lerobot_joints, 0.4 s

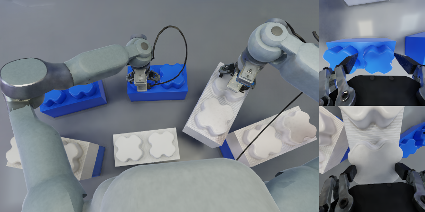R joints 23 21 -59 113 -3 11 -87, 376 -285 400, -1 1 -100, 57 82 0, 90. L joints -19 -67 82 -81 19 -29 61, 472 55 230, -1 0 -100, 6 100 0, 100. Camera 109 18 1205, 25 -2 -97, -9 -100 0
{"right_j1.pos": 22.9, "right_j2.pos": 21.0, "right_j3.pos": -59.2, "right_j4.pos": 113.2, "right_j5.pos": -3.4, "right_j6.pos": 11.2, "right_j7.pos": -87.2, "right_grip.pos": 89, "left_j1.pos": -19.2, "left_j2.pos": -67.4, "left_j3.pos": 81.7, "left_j4.pos": -80.6, "left_j5.pos": 19.5, "left_j6.pos": -29.3, "left_j7.pos": 60.9, "left_grip.pos": 99}

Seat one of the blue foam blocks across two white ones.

{"right_j1.pos": 30.9, "right_j2.pos": 26.9, "right_j3.pos": -68.3, "right_j4.pos": 123.4, "right_j5.pos": -4.5, "right_j6.pos": 20.1, "right_j7.pos": -85.0, "right_grip.pos": 60, "left_j1.pos": -17.9, "left_j2.pos": -71.4, "left_j3.pos": 81.3, "left_j4.pos": -67.4, "left_j5.pos": 21.3, "left_j6.pos": -37.1, "left_j7.pos": 57.7, "left_grip.pos": 100}
